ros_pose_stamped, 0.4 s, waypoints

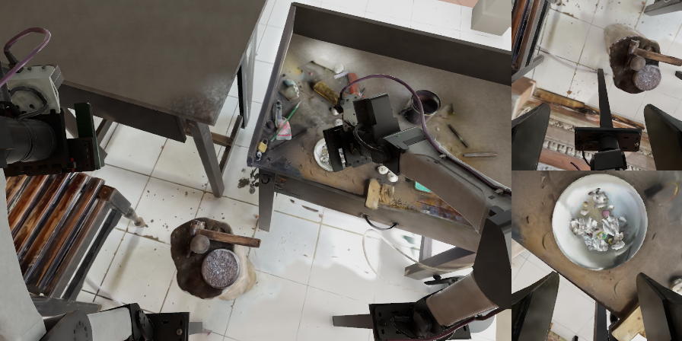R 383 -181 82, 51 17 -84, 31 -95 -1, 72. L 274 356 324, 49 0 -87, 3 -100 1, 87. Camera 17 58 839, 40 -2 -91, -4 -100 0
right_pose: {position: {x: 0.3826, y: -0.1808, z: 0.0823}, orientation: {x: -0.949, y: -0.148, z: -0.276, w: 0.048}}
right_gripper: {position: 0.0716}
left_pose: {position: {x: 0.2742, y: 0.3561, z: 0.3243}, orientation: {x: 0.967, y: 0.016, z: 0.255, w: 0.003}}
left_gripper: {position: 0.0870}

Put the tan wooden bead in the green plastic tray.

right_pose: {position: {x: 0.4209, y: -0.1564, z: 0.0495}, orientation: {x: -0.995, y: -0.067, z: -0.072, w: 0.009}}
right_gripper: {position: 0.0095}
